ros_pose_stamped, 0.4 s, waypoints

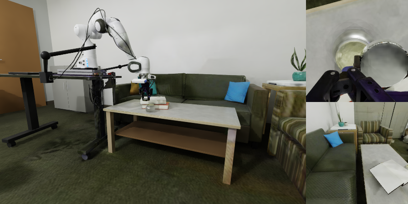R 597 -122 105, 1 1 -100, -91 42 0, 63. Camera 970 -1332 329, -24 95 -19, 97 25 0
pose: {position: {x: 0.5967, y: -0.1221, z: 0.1049}, orientation: {x: -0.537, y: 0.843, z: 0.002, w: 0.008}}
gripper: {position: 0.0626}

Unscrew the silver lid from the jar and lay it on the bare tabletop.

pose: {position: {x: 0.4488, y: -0.1054, z: 0.0875}, orientation: {x: -0.542, y: 0.840, z: 0.002, w: 0.003}}
gripper: {position: 0.0228}
